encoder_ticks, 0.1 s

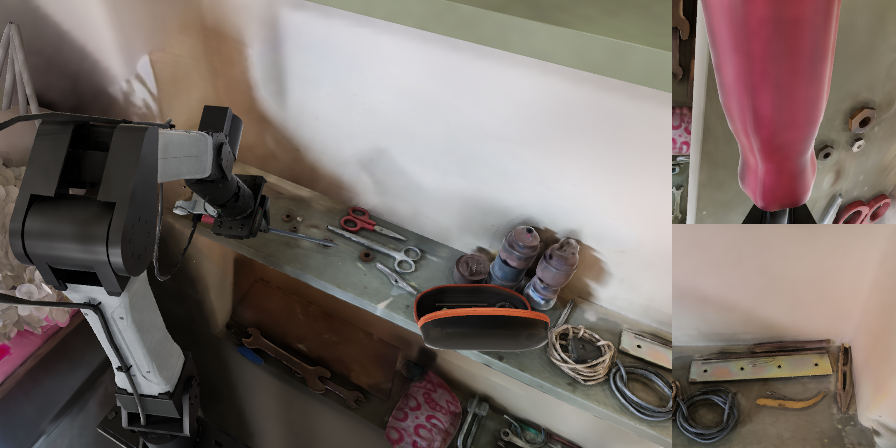R joints -18 52 66 -48 -16 -9, 276 -352 761, 84 1 -54, 0 -100 -2, 98. L joints 22 92 54 -31 16 -84, 336 397 509, 42 -12 -90, 89 24 38, 9. Camera -118 8 1149, 60 32 -74, 48 -88 1
1844,2636,2794,1503,1867,1942,98,2299,3098,2668,1691,2227,1097,9

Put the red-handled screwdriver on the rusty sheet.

1844,2636,2794,1503,1867,1942,98,2308,3080,2697,1663,2248,1116,0
